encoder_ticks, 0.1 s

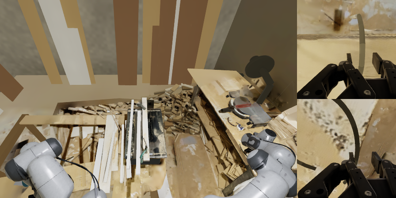R joints -52 63 12 -75 -17 141 -59, 550 -809 -69, 6 -5 -100, -43 90 -7, 35. L joints 48 59 9 -115 -50 170 90, 211 759 -201, -1 0 -100, -23 97 0, 41. Camera -73 36 1136, 70 1 -71, 5 -100 3
1454,2769,2187,1194,1855,3656,1381,35,2599,2724,2146,738,1482,3987,3075,41

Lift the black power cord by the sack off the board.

1468,2828,2174,1249,1854,3668,1382,34,2597,2719,2148,735,1483,3985,3074,42
